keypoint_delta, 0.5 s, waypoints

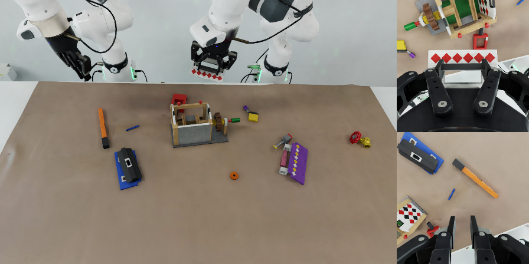R -349 562 642, 14 99 1, -84 11 53, 23. L 50 556 679, -14 97 20, -97 -18 16, 61. Camera 853, 2 80 60, 100 -3 0

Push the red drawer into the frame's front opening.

R476537484463508500469498493 L494497518551514478469497474
